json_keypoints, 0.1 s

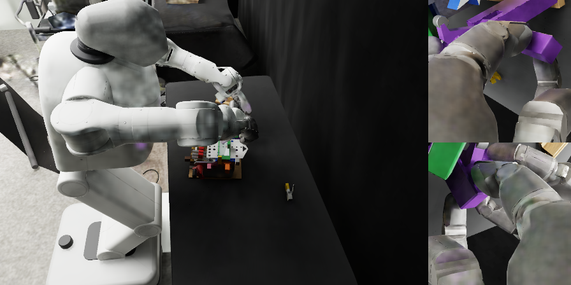R 477 94 131, -17 51 -84, -94 16 29, 15, tips -42 -83 194, -41 -106 195, -24 -78 97, -5 -82 91, 16 -87 80. L 481 151 90, -32 -58 -75, 90 7 -43, 10, tips -41 85 192, -41 103 193, -25 77 99, -5 79 94, 14 83 85. Camera 259 -829 1058, 8 68 -73, 99 -12 0
{"right": {"points": [497.3, 32.4, 232.0, 493.1, 90.9, 125.8, 460.0, 96.6, 136.1], "thumb": [-42.3, -83.0, 194.4], "index": [-41.4, -105.8, 195.4], "middle": [-24.3, -77.8, 96.6], "ring": [-4.5, -81.7, 91.4], "little": [16.2, -87.3, 80.5]}, "left": {"points": [519.3, 220.0, 179.8, 494.4, 151.7, 83.2, 467.8, 149.7, 96.0], "thumb": [-40.7, 85.4, 191.9], "index": [-41.4, 103.1, 192.5], "middle": [-25.3, 76.8, 99.4], "ring": [-5.3, 79.2, 94.0], "little": [13.7, 82.8, 84.6]}}

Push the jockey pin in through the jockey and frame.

{"right": {"points": [497.3, 32.4, 232.0, 486.0, 92.1, 128.1, 467.1, 95.4, 133.9], "thumb": [-42.3, -82.9, 194.4], "index": [-41.3, -105.6, 195.3], "little": [16.2, -87.4, 80.4]}, "left": {"points": [519.1, 217.5, 179.6, 489.8, 148.7, 85.2, 471.8, 147.3, 93.9], "thumb": [-40.7, 85.2, 192.0], "index": [-41.3, 103.0, 192.5]}}
